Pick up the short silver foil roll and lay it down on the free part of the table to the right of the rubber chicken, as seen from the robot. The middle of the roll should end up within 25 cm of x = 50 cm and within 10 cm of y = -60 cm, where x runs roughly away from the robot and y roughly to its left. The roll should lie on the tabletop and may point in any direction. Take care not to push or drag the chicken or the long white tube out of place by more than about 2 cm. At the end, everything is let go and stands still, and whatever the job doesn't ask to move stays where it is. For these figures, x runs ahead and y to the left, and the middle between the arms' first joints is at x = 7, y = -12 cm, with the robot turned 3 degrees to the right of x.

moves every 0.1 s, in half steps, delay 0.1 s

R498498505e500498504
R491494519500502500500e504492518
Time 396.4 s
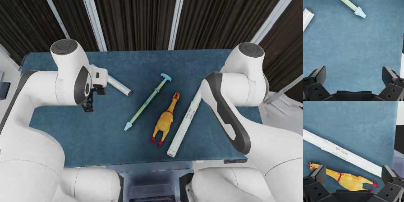C564 R568695339499600497500497400085e569608223 L441693340499600500501500400085e444608221

R482486543502506499500e505482541
R466480573502512499500e509470570
R445480605501516497500e509460607
R423484634499518498500e508452645
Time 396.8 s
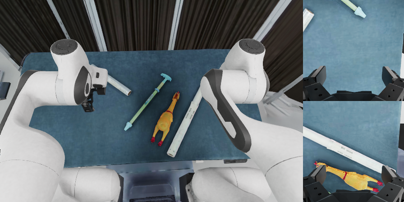C564 R566690345499600501495501400085e569606227 L441693340499600500501500400085e444608221

R402492660499520498500e501450678
R382502680497522499500e491458705
R361516693498526501500e475472724
R338534699498528501500e460490735
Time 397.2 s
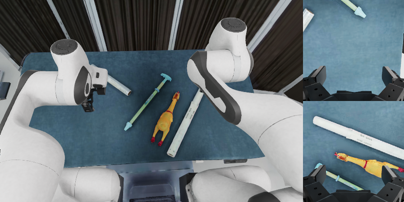C564 R551687366500600504485504401085e569602247 L441693340499600500501500400085e444608221

R316552700499528503500e442512739
R362548645496520502500e452518680
R349562640497522503500e440536674
R332574634500526504500e430554670
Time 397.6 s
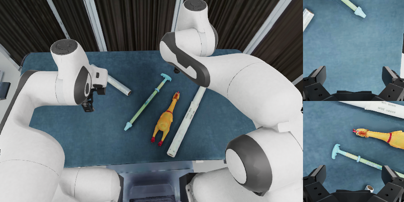C564 R528693390499600505473504404085e562603275 L441693340499600500501500400085e444608221

R297590636503530507500e412576673
R340576602502520504500e427566632
R329596594500520504500e413584631
R324612587501524506500e406600626
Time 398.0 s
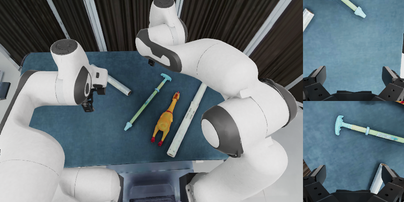C564 R501704404496600506462504408085e552611294 L441693340499600500501500400085e444608221

R305626583501528508500e396620622
R289642567501528508500e386636613
R292652549500526509500e385646598
R310648535499526507500e395646579
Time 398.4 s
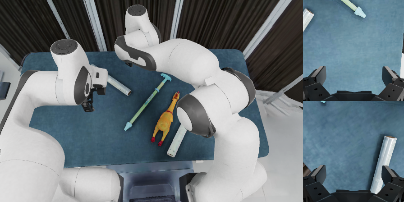C564 R477719411492599508451503413085e541623307 L441693340499600500501500400085e444608221

R338634523499522507500e409636561
R370610517501520506500e425618543
R402584514501516506500e446596530
R436554513502512504500e463568520
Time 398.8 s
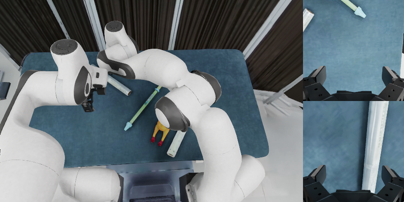C564 R451741411490599508442500419085e528640316 L441693340499600500501500400085e444608221

R464528513501508502500e479542511
R481512512
R491504510
R494504507
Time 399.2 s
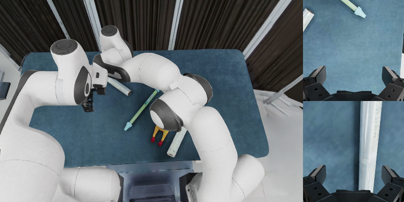C564 R447743412489599508440500420085e525646317 L441693340499600500501500400085e444608221

R497508503
R496510502
R498510501
R498508501
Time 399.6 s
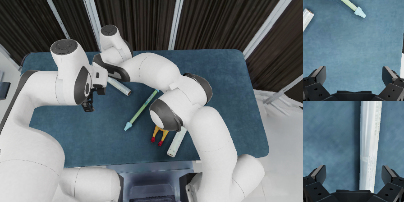C564 R447744413488599509439500421085e525647318 L441693340499600500501500400085e444608221

hold
hold
hold
R502496499
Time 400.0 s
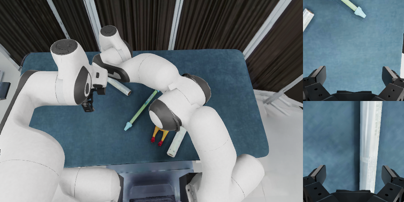C564 R446744413489599508439500421085e524648318 L441693340499600500501500400085e444608221

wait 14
R482518484
R463536470
R459540470
R459562476501498502491
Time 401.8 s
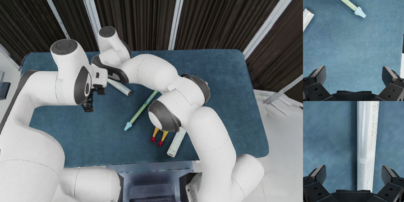C564 R444746410490599507439499421085e523649317 L441693340499600500501500400085e444608221

R467582488503498503491
R477580501503498503492
R484576509503500503496
R487566515
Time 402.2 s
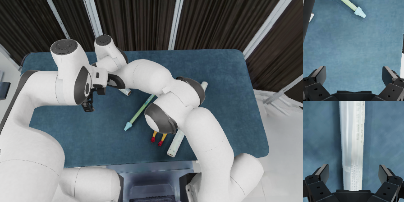C564 R441755406490599506440499420077e521652317 L441693340499600500501500400085e444608221

R486548517506500504500
R485534520506500504500
R485522520506500504460
R485514520506500504460
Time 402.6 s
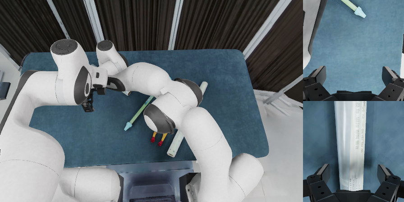C564 R441762406490599506440499420072e520655318 L441693340499600500501500400085e444608221

R485508520506500504460
R485508520506500504460
R485508520506500504460
R486510517505500502467
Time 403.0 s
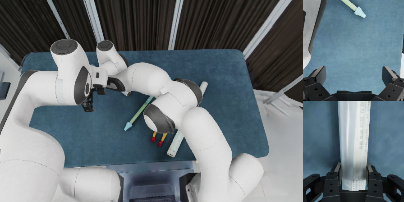C564 R441762406490599506440499420034e520655318 L441693340499600500501500400085e444608221

R486510517505500502467
R489510514503500503467
R493510509
R496510506
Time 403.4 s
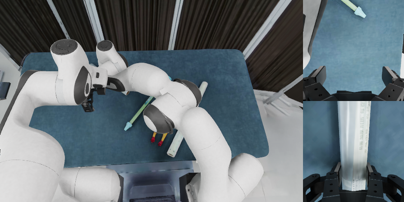C564 R440762408489599508440499420034e519657318 L441693340499600500501500400085e444608221

R499508503
R501508502
R502486499
R504462498
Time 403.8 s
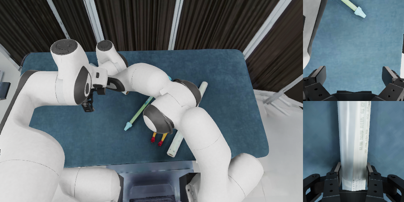C564 R439762408488599508440500420034e519656318 L441693340499600500501500400085e444608221

R516418497
R528374494
R556344484
R562368477
R586370463495498493490
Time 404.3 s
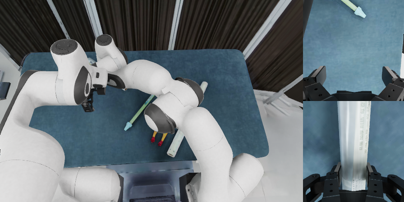C564 R439750411486598511439501421034e521652317 L441693340499600500501500400085e444608221

R578412458493498494490
R562444458493496494490
R547466458493496494490
R534480463493494494490
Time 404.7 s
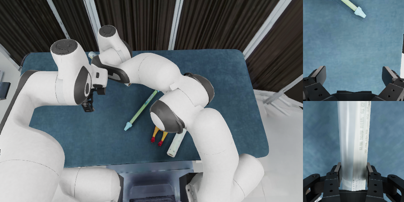C564 R446739410487599511438501422034e525642315 L441693340499600500501500400085e444608221

R528482468494494496490
R527478471494494496490
R523476473495496498490
R520478476
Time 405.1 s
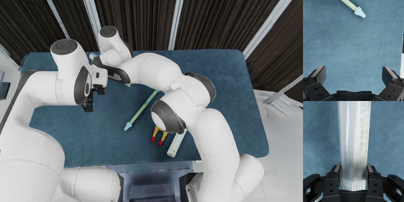C564 R447739409488599510439501421034e526639314 L441693340499600500501500400085e444608221

R514484481
R507494486
R501504493
R496508500
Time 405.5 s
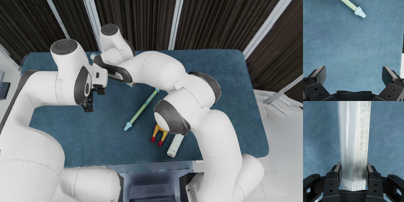C564 R450735406489599509440500420034e528636312 L441693340499600500501500400085e444608221

R493508503
R492506508
R492504508
R492504508
R492504508
R491504508
R491504508
R491504508
R492504508
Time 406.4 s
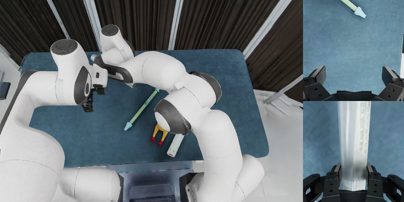C564 R450736406489599508440500420034e528636312 L441693340499600500501500400085e444608221

R494504507
R497502503
hold
hold
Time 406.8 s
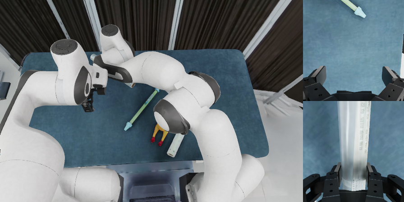C564 R449737407488599508440499420034e528637313 L441693340499600500501500400085e444608221

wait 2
R524492494499504498490
R547486488499506498490
R575480483499512498490
R600476474501514497490
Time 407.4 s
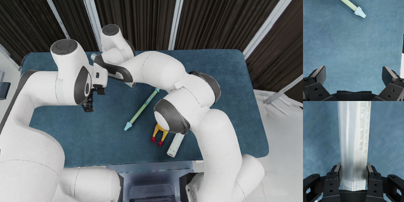C564 R451737407488599508439499421034e528636313 L441693340499600500501500400085e444608221

R617470462501518497490
R602470460501516497490
R604472453499516498490
R605476450499516498490
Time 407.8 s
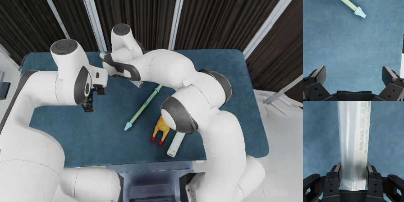C564 R464735407488599510434499425034e534629310 L441693340499600500501500400085e444608221

R613480449499518498490
R598484455498516496490
R602484454499518498490
R602484454499518498490
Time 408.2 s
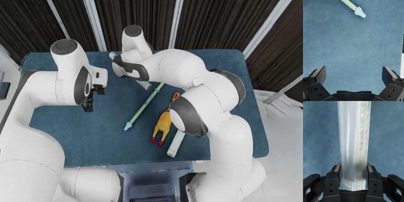C564 R476734404489599510429499429034e539622306 L441693340499600500501500400085e444608221

R610484452501520497490
R594484455501516497490
R597484453499518498490
R599484451500518500490
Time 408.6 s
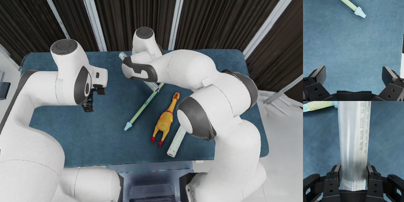C564 R489733402490599511425500434034e544618303 L441693340499600500501500400085e444608221

R607486451500520500490
R593488453500516500490
R595488452499516498490
R597488451500516500490
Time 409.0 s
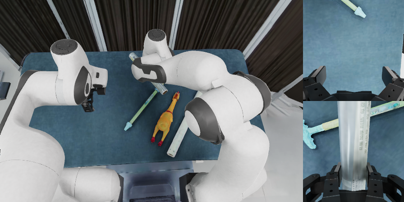C564 R501733400491599511420500440034e548614299 L441693340499600500501500400085e444608221

R603488451500518500490
R589488455500516500490
R590488452500514500490
R592488451500514500490
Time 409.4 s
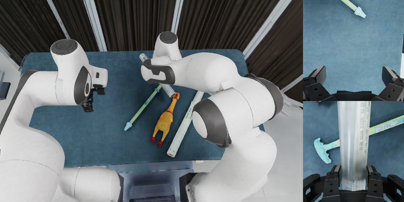C564 R513733398492599512416500446034e552611296 L441693340499600500501500400085e444608221

R600488450500516500490
R586488452500514500490
R589488453500514500490
R590490450501514502490
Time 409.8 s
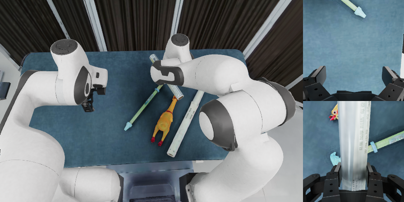C564 R526734395494599512412500452034e556609293 L441693340499600500501500400085e444608221

R596490450501514502490
R582490453501512502490
R586490452501512502490
R586490452501512502490
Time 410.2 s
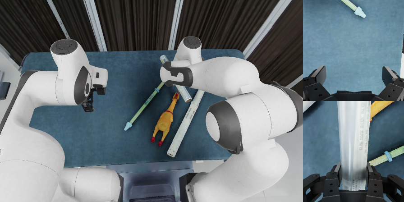C564 R538734393495599513409500458034e560607290 L441693340499600500501500400085e444608221

R593492449501514502490
R577492451501512502490
R579492451501512502490
R581492452501512502490
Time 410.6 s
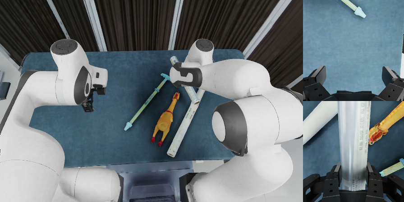C564 R551734391496599513407501464034e563606287 L441693340499600500501500400085e444608221

R590492450501514502490
R573492453501512502490
R575492452501512502490
R577492451501514502490
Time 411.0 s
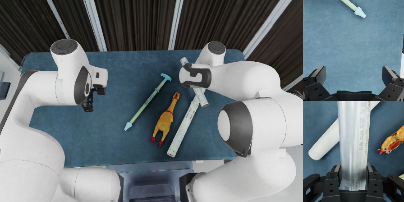C564 R563735388497599513404501471034e566605286 L441693340499600500501500400085e444608221

R585494450501514502490
R571494454501512502490
R573496453501512502490
R573500453502512504490
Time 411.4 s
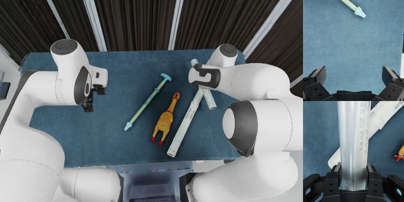C564 R576735386498599513403501477034e568604284 L441693340499600500501500400085e444608221

R580502452502514504490
R565500454502512504490
R568506455501510502490
R566510456502508504490
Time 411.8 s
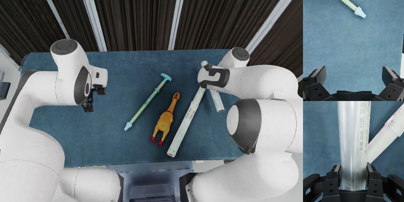C564 R588737383499599514401501483034e571604284 L441693340499600500501500400085e444608221

R574516455502508504490
R561516460499506503490
R564528461
R564540466
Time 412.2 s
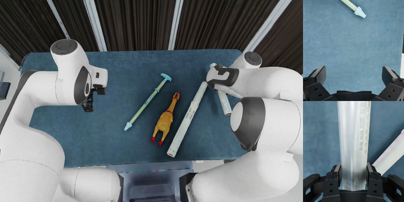C564 R599738379498599514401500487034e573605285 L441693340499600500501500400085e444608221

R571554467
R560552472
R556564473
R548570479
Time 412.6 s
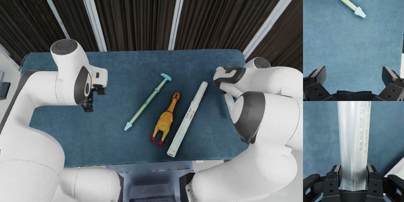C564 R609744376498599515401500487034e574606289 L441693340499600500501500400085e444608221

R541570484
R536568489
R525554493
R515546495
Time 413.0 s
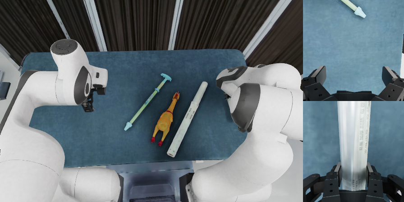C564 R615753374498599514401500487034e576609295 L441693340499600500501500400085e444608221

R506540499
R502534499
R501532497
R502528495
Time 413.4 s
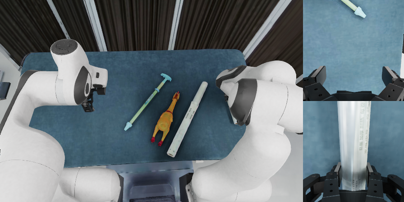C564 R616757374498599514401500487034e577612300 L441693340499600500501500400085e444608221

R502524495
R502524495
R500524496
R500522496
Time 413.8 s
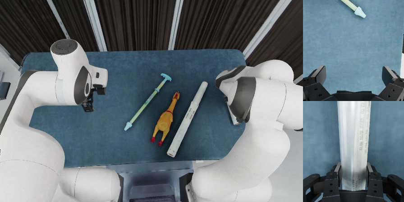C564 R616760374498599514401500487034e577613302 L441693340499600500501500400085e444608221

R500518496
R500512496
R500508496
R498506494
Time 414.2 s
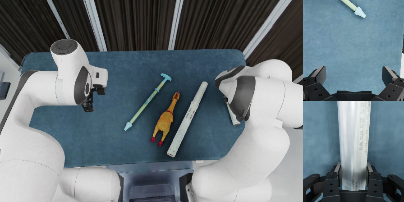C564 R616761374498599514401500487034e578614303 L441693340499600500501500400085e444608221

R498506494
R498506494
R499506494
R499506494
R499506494500500500528
